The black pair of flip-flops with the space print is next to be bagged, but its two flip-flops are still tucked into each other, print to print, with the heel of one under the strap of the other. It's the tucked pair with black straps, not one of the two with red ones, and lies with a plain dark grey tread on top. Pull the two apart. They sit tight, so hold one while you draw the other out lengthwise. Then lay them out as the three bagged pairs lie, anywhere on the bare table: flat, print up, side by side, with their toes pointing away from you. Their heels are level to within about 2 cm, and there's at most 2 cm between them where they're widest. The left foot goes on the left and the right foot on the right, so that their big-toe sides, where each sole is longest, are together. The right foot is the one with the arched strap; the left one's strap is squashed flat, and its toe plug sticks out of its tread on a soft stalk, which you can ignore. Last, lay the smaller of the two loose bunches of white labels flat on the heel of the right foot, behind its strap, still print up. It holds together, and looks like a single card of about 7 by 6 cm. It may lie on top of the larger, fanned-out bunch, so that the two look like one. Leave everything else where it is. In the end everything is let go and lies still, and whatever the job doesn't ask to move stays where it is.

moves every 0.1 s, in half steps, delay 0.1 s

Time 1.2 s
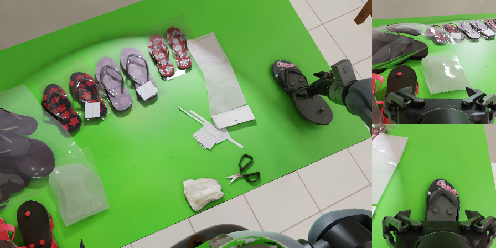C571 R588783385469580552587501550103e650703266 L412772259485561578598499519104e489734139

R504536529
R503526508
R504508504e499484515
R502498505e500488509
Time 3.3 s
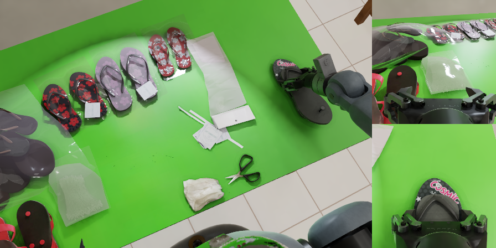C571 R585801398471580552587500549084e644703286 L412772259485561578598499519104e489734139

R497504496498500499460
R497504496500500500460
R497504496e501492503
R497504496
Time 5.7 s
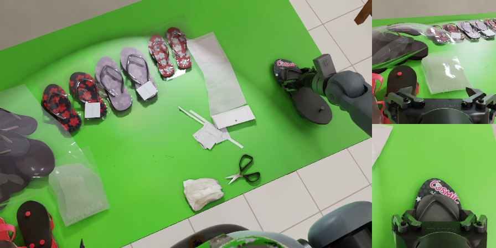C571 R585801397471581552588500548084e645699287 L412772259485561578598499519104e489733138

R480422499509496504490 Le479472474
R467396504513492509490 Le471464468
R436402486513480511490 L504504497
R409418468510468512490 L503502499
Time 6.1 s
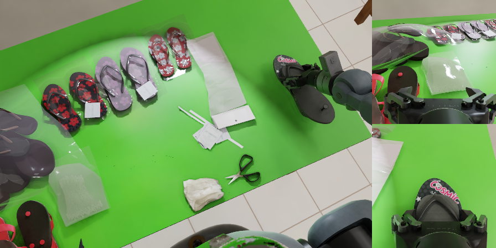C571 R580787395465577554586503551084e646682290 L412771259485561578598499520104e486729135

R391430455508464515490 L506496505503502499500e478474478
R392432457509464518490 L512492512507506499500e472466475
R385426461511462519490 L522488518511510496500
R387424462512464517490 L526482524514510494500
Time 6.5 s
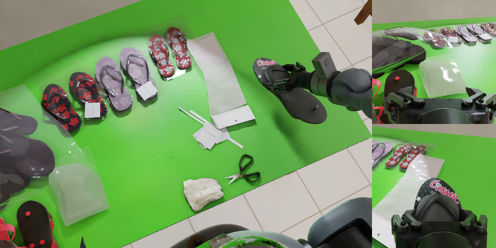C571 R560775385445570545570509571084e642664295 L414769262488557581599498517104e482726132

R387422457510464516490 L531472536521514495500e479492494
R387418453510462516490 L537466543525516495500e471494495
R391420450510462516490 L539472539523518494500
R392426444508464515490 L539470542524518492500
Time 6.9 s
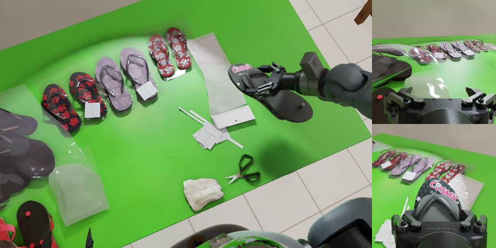C571 R539762374428562531547512587084e642663296 L421763269498544590600492506104e479725132

R394428439506464514490 L536464545526518493500
R396426435506462514490 L538464546526518493500
R400430432505462512490 L536466545525518495500
R401432431506462510490 L538466546525518495500
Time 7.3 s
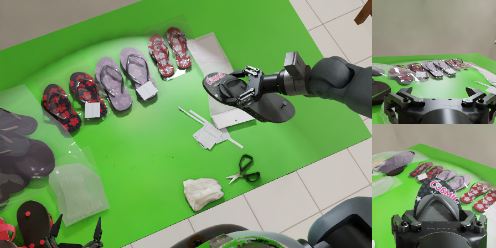C571 R519750361417554512522513597084e639663299 L429755278512527595599488491104e475730135

R401432426506462510490 L538464546526518493500
R401432426506462510490 L539464544526518493500
R401432424504462511490e443468548 L537464543526518493500
R401432424504462511490e438472548 L538464546526518493500
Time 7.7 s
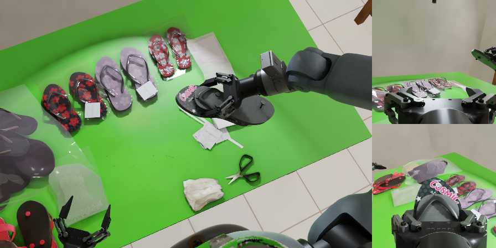C571 R500738345414550490495512599084e628653309 L437747287526508596596487475104e470738141

R402432427505462512490 L538464546526516493500
R401432429505462512490 L538464546526518493500
R402432431505462512490 L538464546526518493500
R403432430506462510490 L536466545525518495500
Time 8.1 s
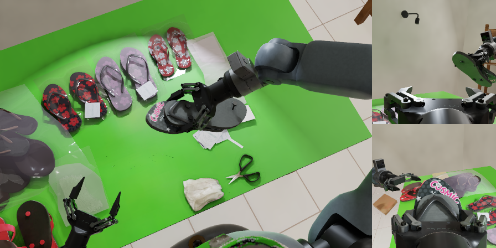C571 R481726329417544467468511594084e613647319 L445739296538488592591488461104e465746150

R402432431505462512490e412484541 L536464545526518493500
R401432429505462512490e409492540 L536464545526518493500
R402432431505464513490 L536466545526516493500
R401430429505464513490 L534466544523516494500
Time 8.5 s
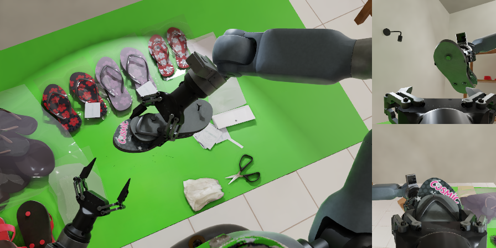C571 R463715313427541446443507582084e595643327 L453732305548470582585493448104e460755163

R411438440505468512490 L530472539521514495500
R422444450504472511490 L526474533518514495500
R443458467503482508490 L522480527516512495500
R458468477503488508490 L517482524513508495500
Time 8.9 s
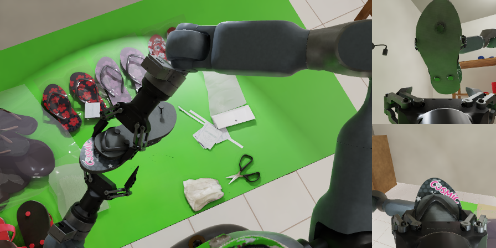C571 R448705300438538431427503568084e576641331 L459725312555457572579499439104e457760176

R478478491504494506490 L513490518508506497500e479504523
R486484497 L510492512505504498500e473498513
R493488501e503506504 L504498506
R493488501e503506504 L503500504
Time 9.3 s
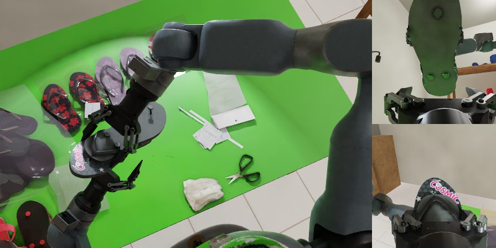C571 R445703298440538429424502565084e571641331 L462723314557452567577501436104e455761181

R493488501
R493488501
R493488501
R495488502
R495488502
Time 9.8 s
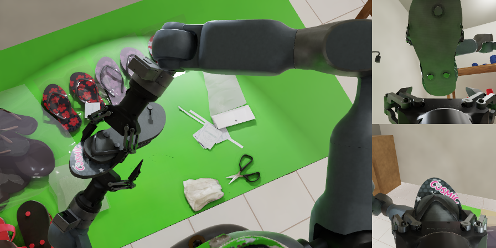C571 R445703298440538429424502565084e572642332 L462723315557452567576501436104e455761181

R495492502
R495492502
R496492500
R496492500
R496492500
R496492500
R496492500
R497492501
R498496499
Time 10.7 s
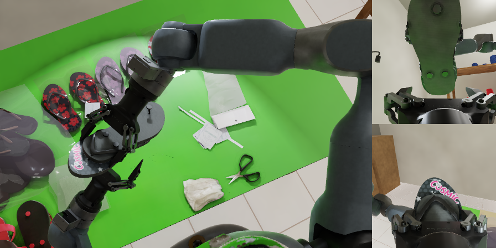C571 R444702298440538430424501565084e572642332 L462723315557452567576501436104e454761182

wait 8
L508486511499504502500
L517472520496506503500
L532460534
L544458542
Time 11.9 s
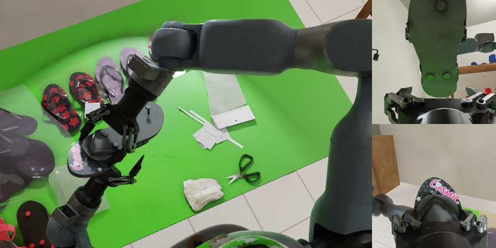C571 R444702298440537430424500565084e572642331 L464720318558454567575500434104e453762184

L545462540
L537466534
L526476524e487500518
L519482516e483498512
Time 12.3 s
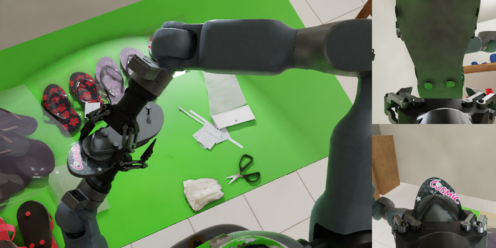C571 R444702298440537430424500565084e572642331 L471714326559454567575500434104e453763190

L510492507499502502460
L506494501499500502460
L501498498499500502460
L502498496500500500460
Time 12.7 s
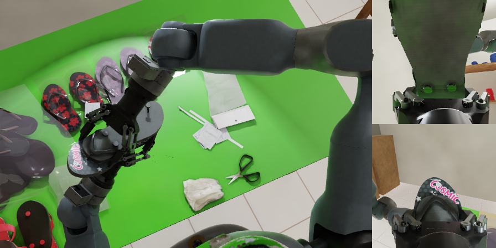C571 R444702298440537430424500565084e572642331 L473712328559455567575500434086e451763192

L502498496500500500460
L501498498500500500460
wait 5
R491492491 L510506507
R484486483 L518512518
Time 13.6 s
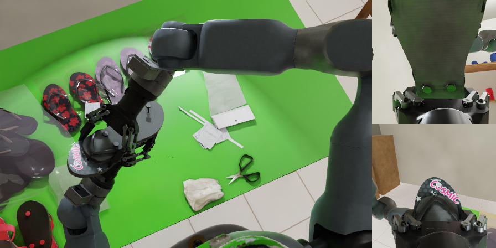C571 R444702298440538430424500565084e571641331 L473713328559455567575500434086e451763192

R474476471 L529522528
R468470462 L535528533
R456458445 L548542548e497504534
R447452436 L556548559e497504543
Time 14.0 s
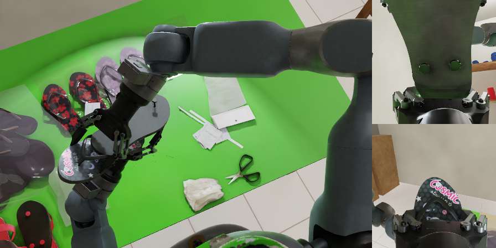C571 R439698293439538430425500566084e568639330 L478716333559454567575501434086e453764196

R448458434 L554544562
R448462434 L556542563
R459468448e469496496 L544534551
R469478463e478504500 L531526537e480494532
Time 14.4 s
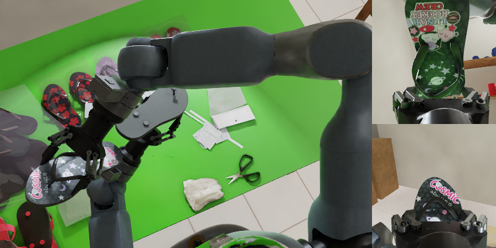C571 R428690281440537430424500565084e561635328 L489724345559455567575501434086e455765205

R483488485 L513514520e470492516
R494496495 L505510507
hold
hold
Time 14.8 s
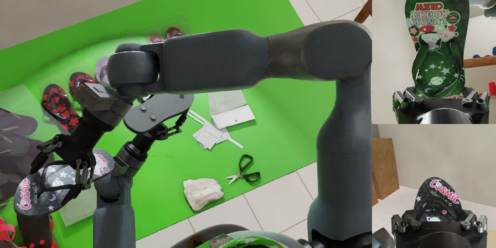C571 R426688277440538430424500565084e559635328 L492726348559455567575500434086e452764208

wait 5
R511496514497510496490 L489518495504504511490
R522492527497520492490 L479538489505506522490
R546486543498534486490 L458560472504506538490
R559482552498544481490 L450568453505510547490e415468478
R568482556498548481490 L443566436506510555490e410462466
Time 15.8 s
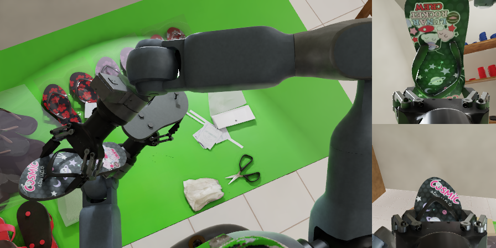C571 R430685286429541442439507579084e570632326 L487735343571465562569517430086e443761207

R569488554499548479490 L447560427507510557490
R566506555499548479490 L451552418508512555490
R561518557499548479490e580492466 L453550414508514555490
R557554557497550479490e557496475 L454550412508514555490
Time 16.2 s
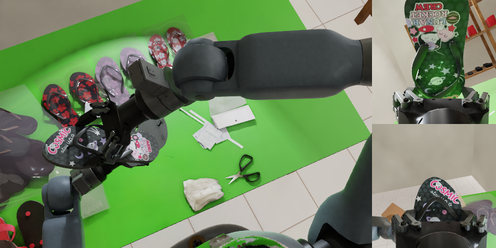C571 R443684301419551470474515595084e591626318 L476748328584494554551546427086e426752198

R550572556498550481490 L455548411508512555490
R542604550496544480490 L459548417508512555490
R532616547497540483490 L460546422508514555490e468454448
R527630545497538483490 L460542440508514555490
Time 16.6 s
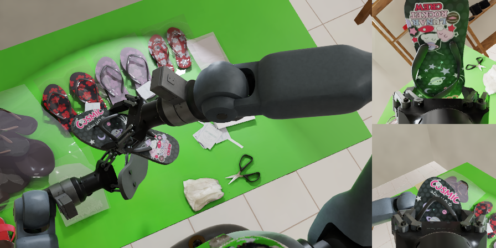C571 R451699314421561499512517598084e596626316 L466760311584527547521564426086e415742187

R526634537495536482490 L461540454508514555490
R523634538495536482490 L462534472508514555490
R522632540497536483490 L464532487508512555490
R524632541497536483490 L468524506510514556490e471472514
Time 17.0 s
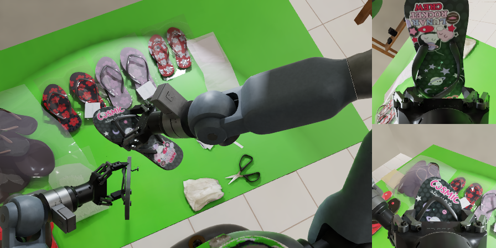C571 R455724325430569519541516590084e586628321 L457769303571557542486569429086e410735183

R524632541497536483490e423552547 L470522516510514556490e469472527
R522630546496536485490e424568549 L470520525508514555490
R520628546495538487490 L473520527509514554490
R520626550496538485490 L471520530509514554490e481488542
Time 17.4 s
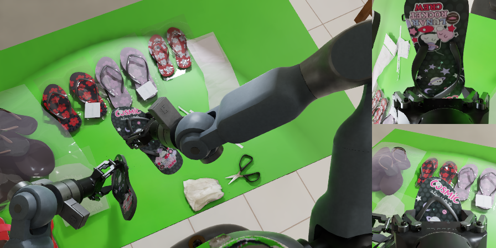C571 R460750335446577534565512575084e570638329 L448775307546579540452560436086e406732188

R520628550496538485490 L472522529508514555490e477482542
R517624551498536486490e446614536 L471520528508514555490
R517622546498534486490e461628534 L475520528507514553490
R509614531497524492490 L475522528507514553490e494498544
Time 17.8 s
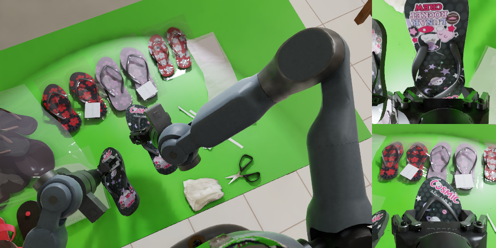C571 R465775345465582545583505555084e556655335 L440781313515589542426538444086e403731196

R503602521500516496490 L474524530508514555490e488490541
R503588513501508498490e487586507 L477520524507512548490
R502580505e499584506 L483518521506512541490
R502558501 L486514515503508530490
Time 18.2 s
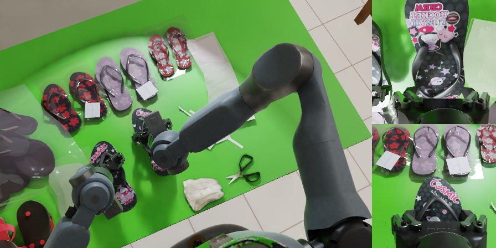C571 R465795348472583548588502547084e550673338 L433785318485587547412510453086e403731204

R499536502 L496512509501506521490e490486524
R495514502 L495504506502502510490e486480515
R500506500 L495500502
L496498503
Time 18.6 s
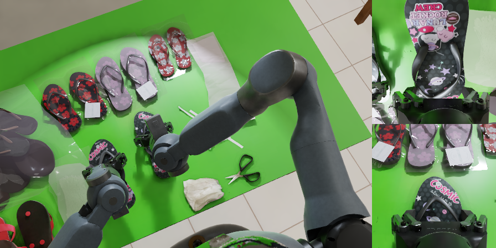C571 R466801348473584547589503546084e550680338 L432787320476584549410500456086e402730207

hold
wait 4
R499500497500498500520
R499500497500498500520
R498500499500500500518
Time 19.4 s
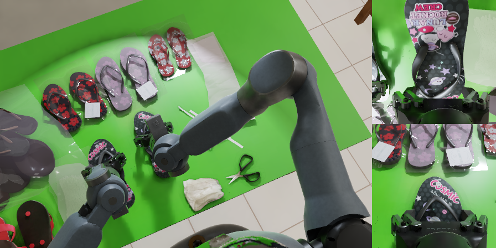C571 R466801349472583548588503546091e550680338 L432787320476584549410500456086e402730207

R498500499500500500506
hold
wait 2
R504476497
R505452494
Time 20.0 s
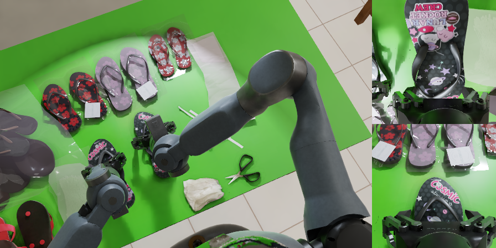C571 R466801348472583548588503547103e550679338 L432787320476584549410500456086e402730207

R506418487
R506398483e545450504 Le487480507
R512410484500490500500e556454503 Le484476510
R517434488498482499500
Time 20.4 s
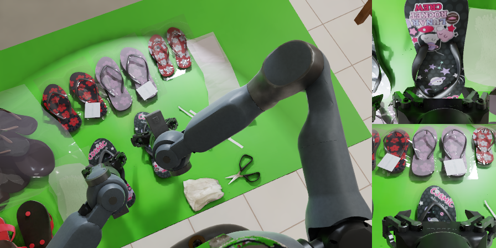C571 R467786346472584548588502547103e556671339 L432787320476584549410500456086e401729208

R532466494499468497500 L502502496
R539486502501456498500 L502504496
R555504503501452494500 L511506519
R555502503501448494500 L522508540e508506551
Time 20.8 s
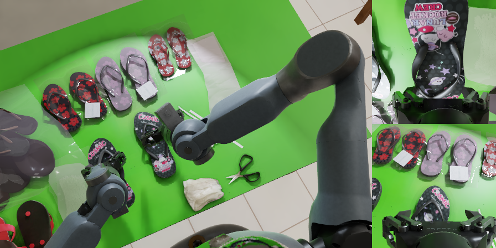C571 R473780345462584539573501569103e570662338 L432787321476584549410500456086e401728210

R555502503500448496500 L535508560e516512575
R558502509500450496500 L535510569
R556504508501448494465 L536520567500498500490
R555502514501450494465 L529528559
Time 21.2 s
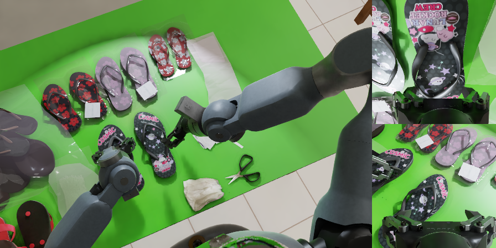C571 R483781344452585521540499592099e586656335 L439788333476583550410501456086e404731222

R556502517503450495474e552488481 L515542532
R556502519503450495492e544492484 L505550513e507502513
R555504516501452494500 L499552497e500500500
R553500520502450496500 L500544496
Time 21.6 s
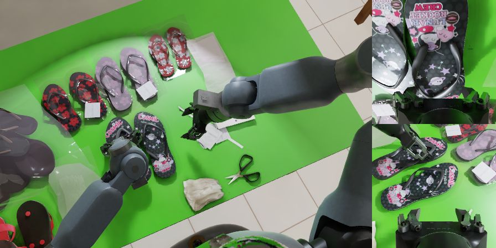C571 R494782344451587502501498600069e594653331 L442795340476583550411501455086e409733229

R552500521502450496500 L499532497
R554502522503450495500 L503532495
R551502519503450495500 L503518495
R551502519503450495500 L503510495
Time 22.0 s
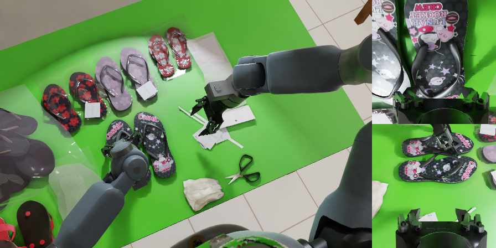C571 R504782345456588484463499593069e594651331 L442801340475583550411500455086e409734229

R553504520503450495500e488508505 L504504496
R551504519502448496500e487512507 L504504496
R541510512501456498500 L504504496
R534514512504462497500 L504504496e494490504
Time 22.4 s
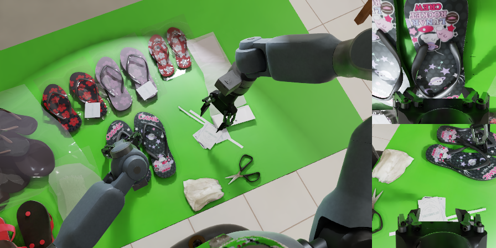C571 R515783347468590470431499572069e591652332 L442801340475583549411500455086e409734229

R521526499502472496500 L504504496e494490504
R510538494501482498500
R500540487500492500500
R492536489
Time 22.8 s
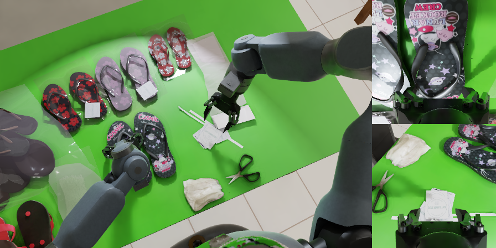C571 R519789346475590465419500558069e586654334 L442801340475584549411500455086e409733229

R494520495
R497508501
R497500505
R498498504
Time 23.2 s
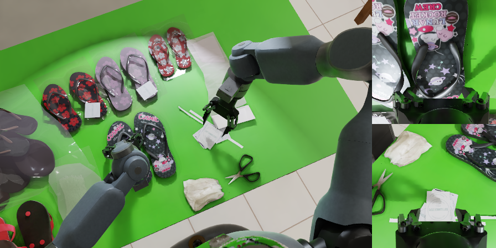C571 R518792344475590465419500558069e584656335 L442801340476584549411500455086e408733229

R496498503
R496500503
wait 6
L500500500502500501514
L500500500502500501511
L500502500500500500509
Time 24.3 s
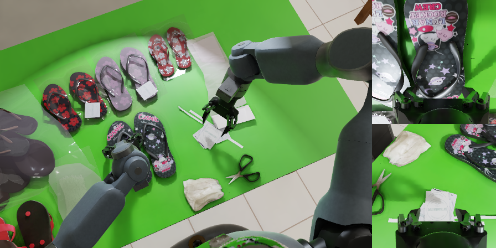C571 R518792345475590465419500558069e584657335 L442801340475583550411500455090e408733229

hold
hold
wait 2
R500506500 L501480494
R501514498 L504458491
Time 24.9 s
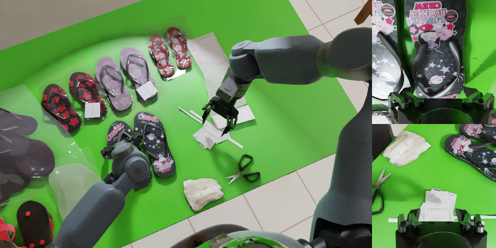C571 R518793345475590466419500558069e584657335 L442801339475583549411500455095e408733229

R500522496 L505418489
R499526493 L507394486
R497522492 L491400473
R497518492 L478420460
